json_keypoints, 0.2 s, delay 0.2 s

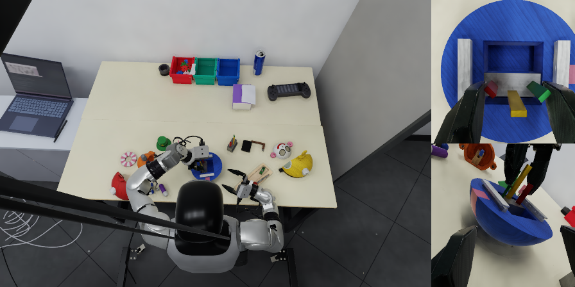R 248 -68 72, 43 90 -1, 73 -35 59, 64. L 306 35 84, 7 -53 -85, -99 -12 -1, 44. Camera -110 -47 1058, 47 3 -88, 2 -100 -2
{"right": {"points": [196.4, -176.3, 72.8, 217.5, -53.5, 47.0, 279.1, -82.7, 96.8]}, "left": {"points": [297.7, 98.3, 185.2, 274.6, 31.3, 83.2, 338.3, 38.8, 84.0]}}

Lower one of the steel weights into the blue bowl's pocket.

{"right": {"points": [196.3, -176.1, 72.8, 217.4, -53.4, 47.0, 279.1, -82.6, 96.9]}, "left": {"points": [297.4, 108.2, 181.8, 296.2, 42.1, 81.1, 316.2, 44.5, 81.3]}}
